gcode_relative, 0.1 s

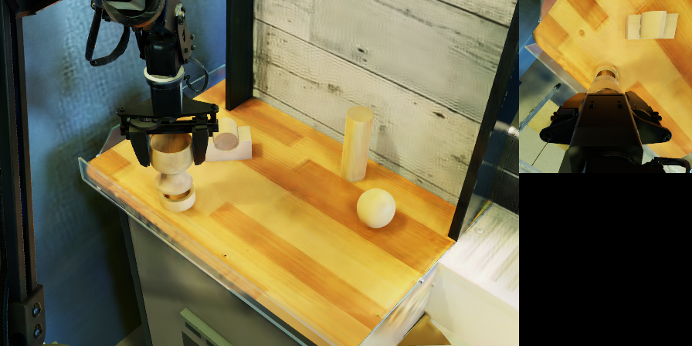R 273 194 78, -2 -1 -100, 74 -67 -1, 48. Camera -54 -248 547, 53 51 -68, 69 -72 0

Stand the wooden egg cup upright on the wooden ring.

G91 G1 X0.1 Y-0.1 Z-0.4 A0.0 B0.0 C0.0 S4.0
